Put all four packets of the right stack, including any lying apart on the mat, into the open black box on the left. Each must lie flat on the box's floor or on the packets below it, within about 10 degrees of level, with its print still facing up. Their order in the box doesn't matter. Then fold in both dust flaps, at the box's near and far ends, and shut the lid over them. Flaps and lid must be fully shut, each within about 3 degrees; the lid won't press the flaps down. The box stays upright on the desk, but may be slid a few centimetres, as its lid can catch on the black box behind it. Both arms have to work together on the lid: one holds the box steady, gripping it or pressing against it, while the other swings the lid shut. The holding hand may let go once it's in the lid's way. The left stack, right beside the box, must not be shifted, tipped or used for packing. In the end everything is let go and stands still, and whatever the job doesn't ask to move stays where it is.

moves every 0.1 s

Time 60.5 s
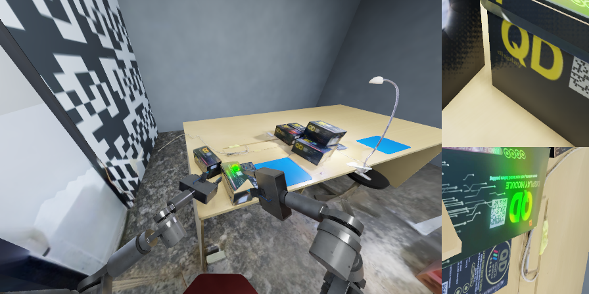C534 R530602338458550576476413544073e588621270 L493621363546534582587500451073e414627265 E500534

R503496496 L497495500
hold
hold
hold
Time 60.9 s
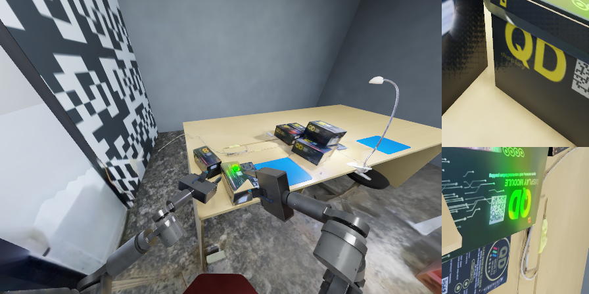C534 R530601337458550576476413544073e587621270 L492620363546534582587500451073e414627266 E500534

hold
hold
hold
hold
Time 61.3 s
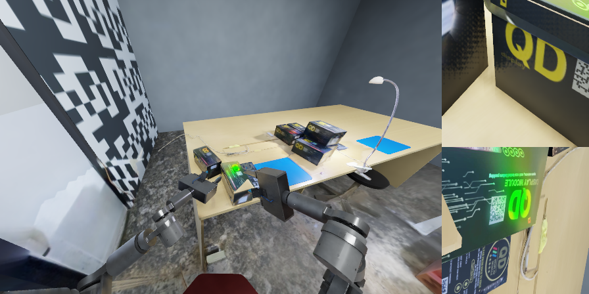C534 R530601337458550576476413544073e587621270 L492620363546534582587500451073e414627266 E500534

hold
hold
hold
hold
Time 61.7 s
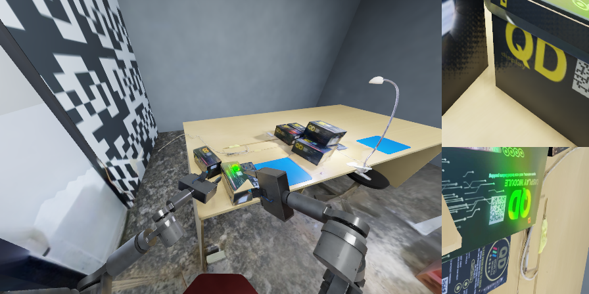C534 R530601337458550576476413544073e587621270 L492620363546534582587500451073e414627266 E500534

hold
hold
hold
hold
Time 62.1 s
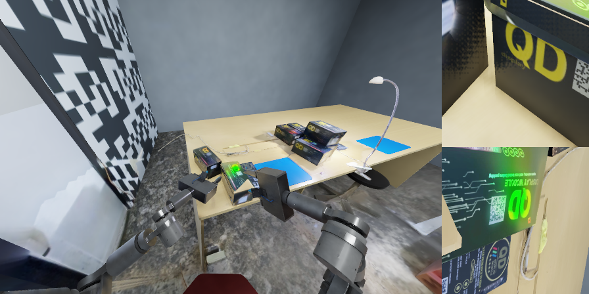C534 R530601337458550576476413544073e587621270 L492620363546534582587500451073e414627266 E500534

done
